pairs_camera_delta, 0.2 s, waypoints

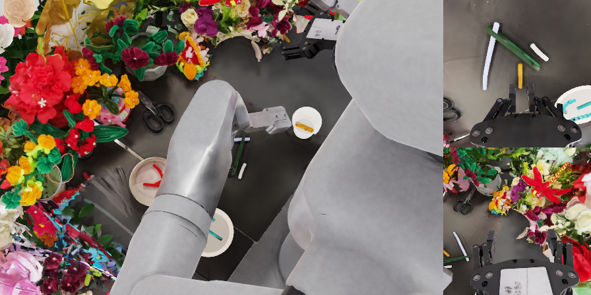R 121 -205 1123, -73 -22 65, 46 -86 23, 70. L -6 27 1248, 0 28 96, 40 88 -26, 15. Camera 1249, 0 -28 -96

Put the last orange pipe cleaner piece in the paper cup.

L: position x=+0 y=+6 z=+20 rotation rx=-0.3 ry=+0.2 rz=+0.7 grip=+1
